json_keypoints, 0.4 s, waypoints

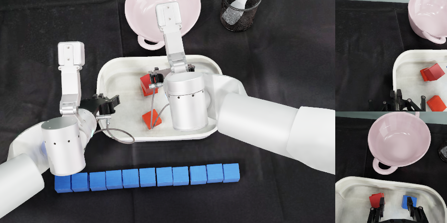R 558 -11 97, 59 7 -81, 12 -99 0, 44. L 515 139 67, 64 -14 -76, -4 -99 15, 4. Camera 91 22 1110, 35 -2 -94, -6 -100 0
{"right": {"points": [487.2, -18.8, 194.2, 553.6, 21.4, 97.2, 561.4, -42.5, 97.4]}, "left": {"points": [439.0, 155.4, 158.2, 515.0, 127.0, 69.1, 515.9, 150.9, 65.4]}}

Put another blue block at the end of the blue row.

{"right": {"points": [486.9, -41.3, 194.4, 560.4, -16.1, 97.3, 553.6, -80.7, 97.2]}, "left": {"points": [438.8, 155.4, 157.9, 515.0, 128.9, 68.5, 515.7, 148.6, 65.5]}}
